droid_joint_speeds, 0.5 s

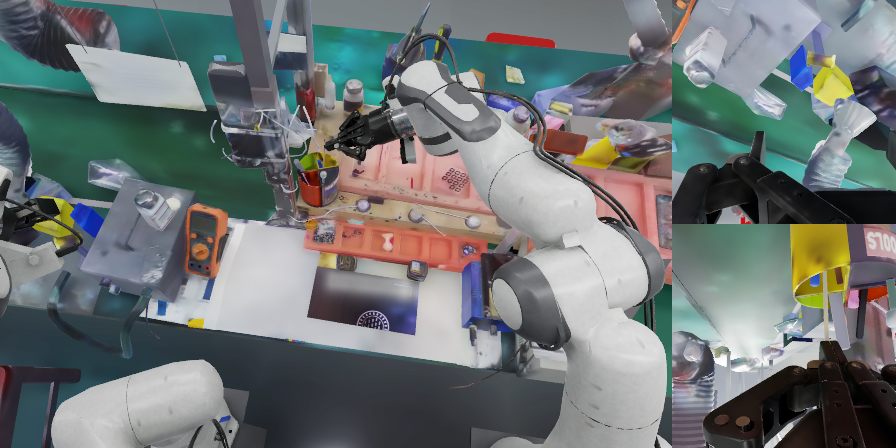R joints 24 36 2 -86 68 120 -111, 603 142 237, -15 84 -52, -99 -16 3, 2. L joints 25 -64 16 -154 15 118 -3, 244 600 424, 38 26 -89, -57 82 0, 87. Camera -12 38 1136, 42 6 -90, 15 -99 0

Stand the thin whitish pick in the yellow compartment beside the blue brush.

[0.00, 0.05, 0.01, 0.00, 0.00, 0.01, -0.03, 1.00, 0.00, 0.00, 0.00, 0.00, 0.00, 0.00, 0.00, 0.00]
